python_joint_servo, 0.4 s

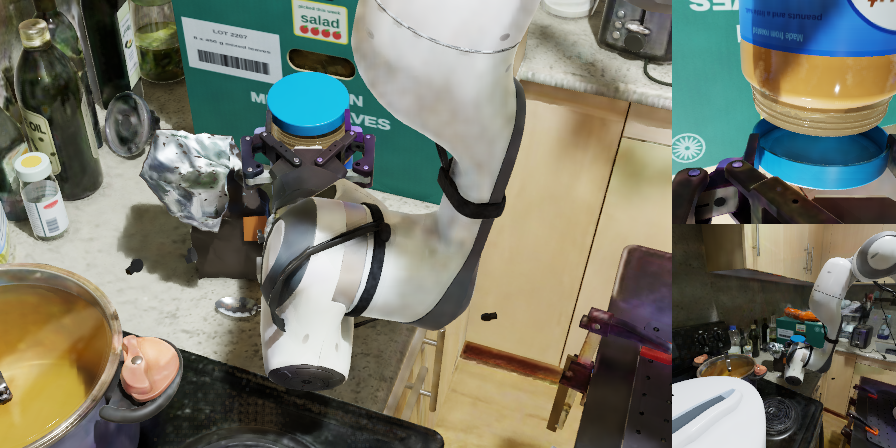R joints 15 36 -2 -127 -102 85 162, 570 -143 196, 41 -90 14, 91 41 0, 86. Camera 230 580 740, 29 -69 -67, -92 -39 0
arm.servo_j([0.262, 0.626, -0.034, -2.208, -1.782, 1.491, 2.828])
arm.gripper.move(0.086)

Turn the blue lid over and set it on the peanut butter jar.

arm.servo_j([0.260, 0.669, -0.035, -2.186, -1.782, 1.489, 2.850])
arm.gripper.move(0.046)
